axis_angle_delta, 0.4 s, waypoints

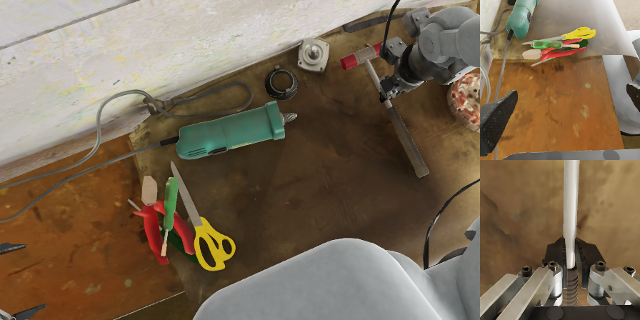R 352 -399 20, 0 13 -99, 1 -99 -13, 13. L 266 321 191, 0 -78 -63, -100 0 0, 100. Camera 96 29 1292, 19 -8 -98, -39 -92 0

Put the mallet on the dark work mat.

right position: 0.0 0.0 0.2; rotation: -0.98 0.02 0.17 0.1; gripper: 3.2
left position: 0.0 -0.1 0.0; rotation: 0.30 0.95 0.13 0.1
